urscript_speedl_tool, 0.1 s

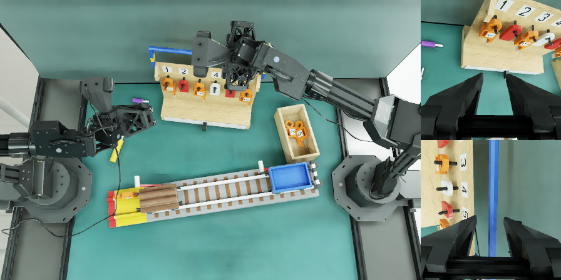R 54 710 466, -25 81 53, 9 -53 84, 32. L -162 777 357, 38 63 67, 90 -42 -12, 26. Camera 1035, 1 94 33, 100 -1 0

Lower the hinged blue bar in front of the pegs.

speedl(in_tool([0.005, -0.007, 0.001, 0.00, 0.00, 0.00]), a=5) # right
rq_move(138) # right
speedl(in_tool([0.000, 0.000, 0.000, 0.00, 0.00, 0.00]), a=5) # left
rq_move(150) # left
